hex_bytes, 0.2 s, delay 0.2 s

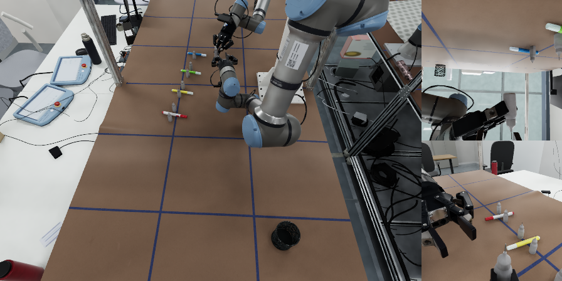R 35 817 1192, -45 53 -72, -83 4 56, 20. L 61 790 1123, -12 12 99, -99 1 -13, 40. Camera 1006, 0 82 57, 100 0 0

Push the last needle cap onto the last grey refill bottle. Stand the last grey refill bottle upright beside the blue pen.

6CBA478406848028D6FFD8008008008008008008BC
